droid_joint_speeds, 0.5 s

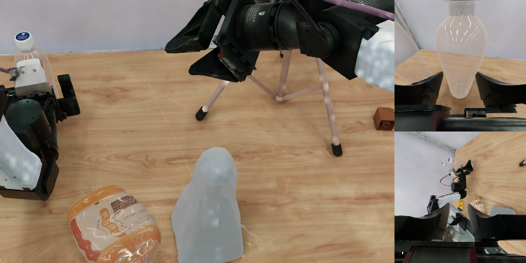R joints 27 90 84 -23 -22 53, 366 -19 308, 56 70 -44, 9 -58 -81, 47. L joints -10 137 59 83 -20 1, 561 273 70, 98 19 8, 19 -98 1, 88. Camera -121 1 707, 65 -5 -76, -7 -100 0

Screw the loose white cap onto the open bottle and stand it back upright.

[0.00, 0.00, 0.00, 0.00, 0.00, 0.00, 0.48, -0.06, -0.32, -0.32, -0.13, -0.08, -0.05, 0.03]
